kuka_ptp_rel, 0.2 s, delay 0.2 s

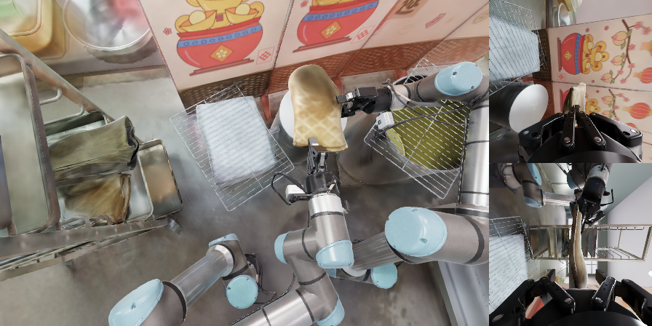R joints 74 -69 61 -5 -19 -77, 571 -43 704, -3 100 -7, 0 7 100, 88. L joints 18 -117 121 -147 -31 52, 460 40 720, 94 -12 -30, 31 6 95, 4. Camera 293 288 1302, 21 -8 -97, -11 -99 6

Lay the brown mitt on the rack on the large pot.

R: PTP_REL {A1 -0.07, A2 0.06, A3 -0.10, A4 0.09, A5 -0.08, A6 -0.03}
R: GRIP(83.6)
L: GRIP(0.0)
